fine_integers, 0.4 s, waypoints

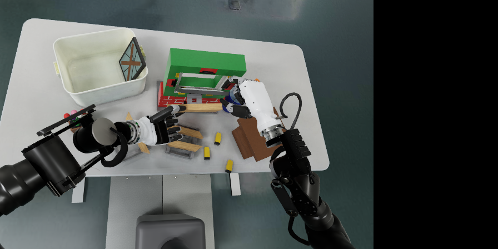R 471 -38 217, 27 82 -50, 86 3 51, 27, tips -64 122 175, -73 170 192, -67 123 143, -86 121 132, -107 126 124. L 426 65 193, 64 -75 17, 8 -16 -98, 18, tips 31 116 190, 33 172 200, 40 128 150, 61 130 141, 82 136 135. Camera 195 170 748, 31 -19 -93, 0 -98 20
47121,-3799,21657,-14543,-20106,-13645,2715,-6411,12173,17501,-7292,17015,19194,-6651,12289,14313,-8639,12119,13244,-10722,12577,12387,42559,6532,19322,-6440,16278,-19689,1836,3089,11624,19044,3344,17225,19973,3978,12835,14981,6053,13015,14079,8150,13556,13464

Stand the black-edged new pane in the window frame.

47102,-8106,21490,-14470,-19338,-13667,3295,-6387,12243,17477,-7292,17015,19194,-6651,12289,14313,-8639,12119,13244,-10722,12577,12387,42543,6519,19328,-6429,16279,-19692,0,3087,11627,19044,3344,17201,19970,3978,12835,14981,6053,13015,14079,8150,13555,13464
